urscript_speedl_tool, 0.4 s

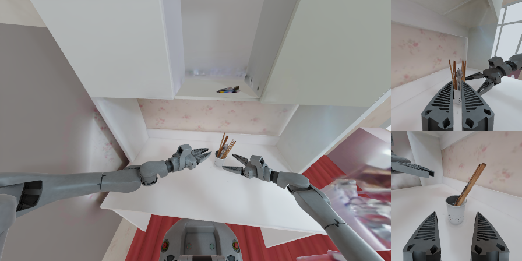R 215 612 439, -68 38 64, 68 -1 73, 118. L 68 507 431, 80 25 55, 57 0 -82, 23. Base. Camera 699, -1 62 78, 100 1 0

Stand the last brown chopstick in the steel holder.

speedl(in_tool([-0.005, -0.002, -0.019, 0.00, -0.01, 0.00]), a=5) # right
rq_move(0) # right
speedl(in_tool([0.002, 0.003, 0.000, 0.00, 0.01, 0.00]), a=5) # left
rq_move(203) # left
set_base([0.000, 0.000, 0.000])
